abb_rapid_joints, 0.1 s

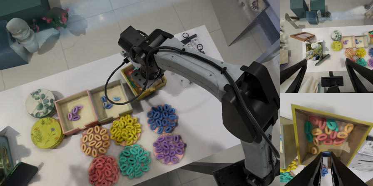R joints 26 126 101 -63 0 3, 388 -117 49, 3 2 -100, 39 -92 0, 22. L joints 12 77 99 -83 6 12, 279 350 319, 48 -1 -88, -3 -100 -1, 98. Camera 150 -4 759, 28 -10 -96, -35 -94 0
T_ROB_R: MoveAbsJ [26.3,126.5,101.2,-62.6,-0.1,3.3], vmax, fine, tool0;
T_ROB_R: g_MoveTo 21.9;
T_ROB_L: MoveAbsJ [12.0,77.2,98.9,-83.4,6.2,12.1], vmax, fine, tool0;
T_ROB_L: g_MoveTo 98.0;

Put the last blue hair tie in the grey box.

T_ROB_R: MoveAbsJ [30.3,126.6,112.2,-73.0,-0.3,20.0], vmax, fine, tool0;
T_ROB_R: g_MoveTo 18.0;
T_ROB_L: g_MoveTo 98.2;
